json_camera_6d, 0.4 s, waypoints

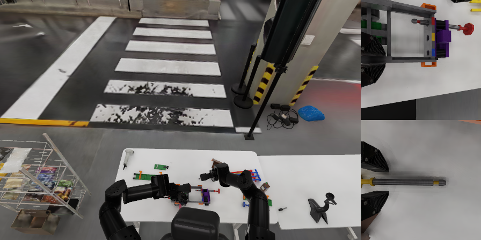R 256 451 1482, -5 36 93, -22 -92 34, 33. L 33 561 1279, 48 61 63, -2 73 -69, 12. Camera 1398, 3 -69 -72
{"right": {"position": [0.256, 0.451, 1.482], "rotation": [-0.975, 0.186, -0.119, -0.216, -0.916, 0.338], "gripper": 0.033}, "left": {"position": [0.033, 0.561, 1.279], "rotation": [0.879, -0.315, -0.358, -0.021, 0.726, -0.688], "gripper": 0.012}}

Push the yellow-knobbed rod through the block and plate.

{"right": {"position": [0.256, 0.451, 1.485], "rotation": [-0.976, 0.185, -0.118, -0.214, -0.917, 0.337], "gripper": 0.033}, "left": {"position": [0.033, 0.562, 1.279], "rotation": [0.879, -0.314, -0.358, -0.021, 0.726, -0.688], "gripper": 0.000}}
